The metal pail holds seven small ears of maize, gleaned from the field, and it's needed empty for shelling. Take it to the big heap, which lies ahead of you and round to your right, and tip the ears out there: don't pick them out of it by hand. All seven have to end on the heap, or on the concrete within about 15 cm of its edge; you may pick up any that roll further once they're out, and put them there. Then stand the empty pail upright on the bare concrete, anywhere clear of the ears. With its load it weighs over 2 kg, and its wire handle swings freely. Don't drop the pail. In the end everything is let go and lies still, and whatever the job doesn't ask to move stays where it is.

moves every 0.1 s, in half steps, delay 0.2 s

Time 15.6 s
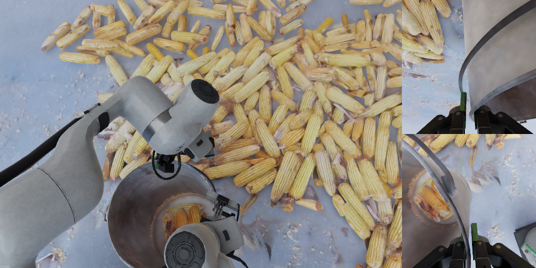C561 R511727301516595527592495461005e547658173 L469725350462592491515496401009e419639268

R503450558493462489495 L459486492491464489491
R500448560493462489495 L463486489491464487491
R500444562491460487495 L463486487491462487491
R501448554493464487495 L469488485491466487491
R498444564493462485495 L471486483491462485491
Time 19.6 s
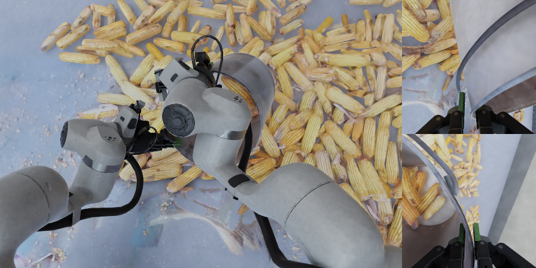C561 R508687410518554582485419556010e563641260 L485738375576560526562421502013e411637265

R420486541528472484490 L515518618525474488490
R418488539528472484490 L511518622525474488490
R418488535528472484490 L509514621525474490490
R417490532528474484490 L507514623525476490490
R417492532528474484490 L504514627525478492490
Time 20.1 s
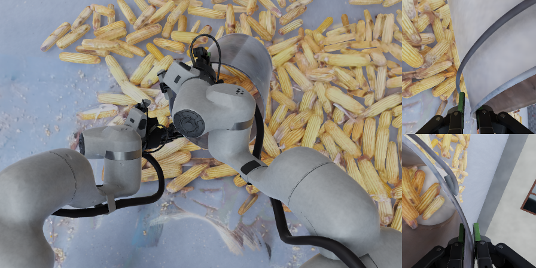C561 R507690420512544589474415546011e565646268 L491746388577551539555417500014e416641277

R415494528528476484490 L501510625525478492490
R415498526528476484490 L496514626525480492490
R413504524528478484490 L496516628525480490490
R412506522526478484490 L494514626525482490490
R410510522526478484490 L492516626527482490490
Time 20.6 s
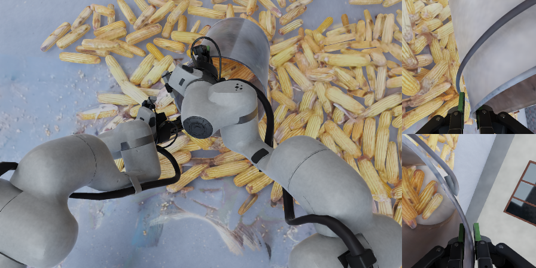C561 R507695431506532594465412532011e566652278 L497754404575541552550414496014e422651292

R410514522526476484490 L492516628527482490490
R408514518526476484490 L490514626527482492490
R410518518526476484490e461534531 L488514627527482492490
R408520518526478484490 L488514629529482493490
R408520514526478484490 L488512627529484491490
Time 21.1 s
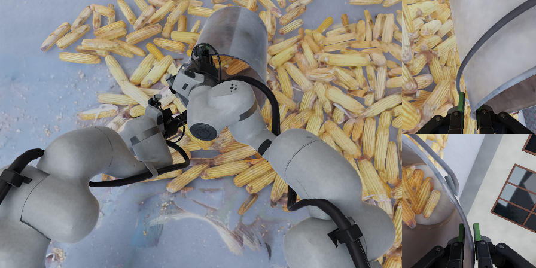C561 R507701439503523597460411522012e566659285 L500763418573533559547412491013e426661303

R406520513528478482490 L488508631531484491490
R406520513530478483490 L488506635533484491490
R405520509530480485490 L486504633533484491490
R403514505532482485490 L485492639537484489490
R402506499536482483490 L487480643541484488490
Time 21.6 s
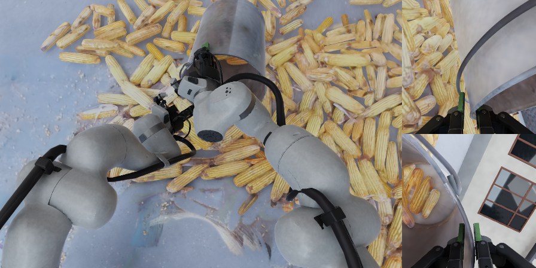C561 R507709447498510599454412508012e564667292 L503773434571523567544412483013e430678313

R400498493536484483490 L483468637541484488490
R399490481538484483490e442510501 L484452635543482486490
R396486470538486481490e434500494 L484442633545482486490e483626535
R393484458538486481490 L485432623547482486490e477626530
R390484448538486481490 L481426615548482484490
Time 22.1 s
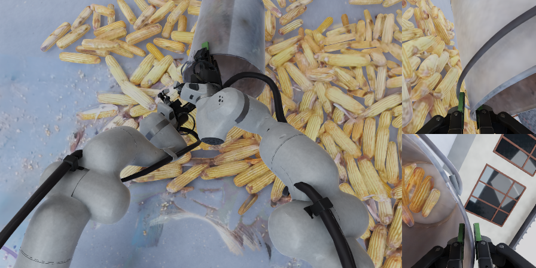C561 R507712453496495600449414494012e562673296 L506778449568508573540413472013e433697320

R390488434536486485490 L475422600546482484490
R389496419534486485490 L472422588546482484490
R394498404531486487490 L472420568543482486490
R397502392529486489490 L473418554543482488490e475576506
R403502379527486490490e437448448 L470414537541482490490e469544509
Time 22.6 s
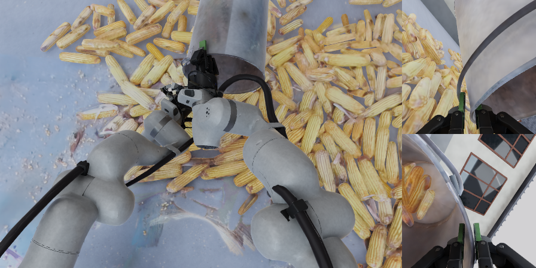C561 R505710452498477597444420480012e554674295 L507775461565490576537417457012e432715323

R406504391521484492490e438452450 L469420533533486491490
R408504385519482494490 L466416525533486493490
R414502382518484498490 L468412517535488495490
R421502374520484500490 L475410508536488497490
R425504373522482500490e447456445 L478414500536488499491
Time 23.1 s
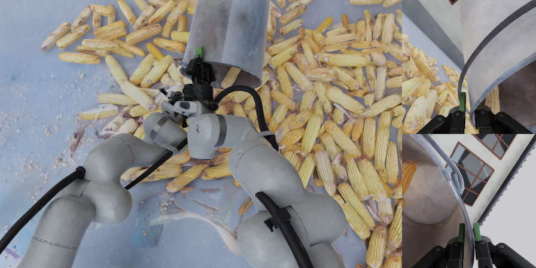C561 R502708444499464593442424471012e547671292 L505771464559476577536423447010e428723323

R429506373522480500490e441462446 L480418494534488501491e465468513
R431506377524478498490 L481422488534488503491e463464513
R433504381524478498490 L483422486532488503491
R433508401516480497490 L487436489524492502491
R438514408514478497490e451484461 L491446485520494504491
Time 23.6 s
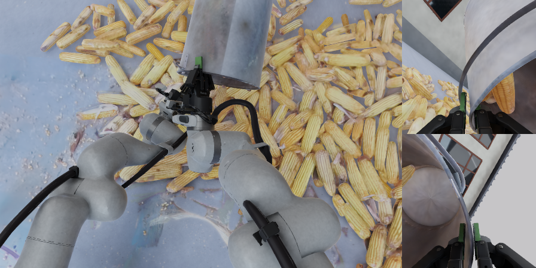C561 R502706432499452588445427460010e542667287 L501763464555463575540434437009e425723324

R442514414514478497490e447488463 L496454482518494506492
R444514414516478495491 L498456480516494505492
R441514422512482495491 L500460480512496505492
R442514428511482495491 L500464482509496507492e471454509
R446518433508482497491e453498470 L500470482507496507492e469454509
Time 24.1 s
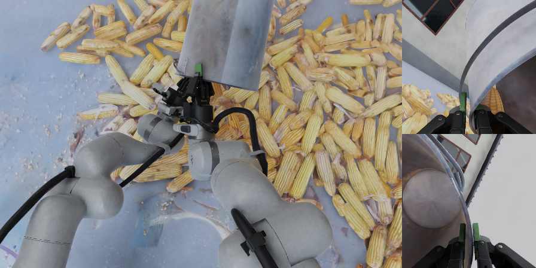C561 R502705425497444583448430451010e537666284 L498757464552454572544442431009e423723325

R448520433508482497491e447500467 L498474480507496509492
R448522431510482497491 L500478476507496509492
R448524433510482497491 L502484474505498509492
R449526441508484497491 L506492476501500508492
R450526449507484495491e465506483 L508498477499500508492
